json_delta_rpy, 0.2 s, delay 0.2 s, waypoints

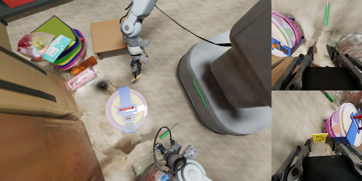R 300 -267 121, 15 60 -78, 72 48 50, 49. L 365 174 172, 15 -16 -98, -28 94 -19, 39. Camera 418 -16 937, -8 -19 -98, -92 39 0

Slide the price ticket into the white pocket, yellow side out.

{"right": {"position": {"x": 51.0, "y": 10.6, "z": 23.5}, "rotation": {"roll": 9.4, "pitch": 16.8, "yaw": -14.7}, "grip": 0.39}, "left": {"position": {"x": -0.1, "y": 0.3, "z": 0.0}, "rotation": {"roll": 0.0, "pitch": -0.1, "yaw": 0.0}, "grip": 0.40}}
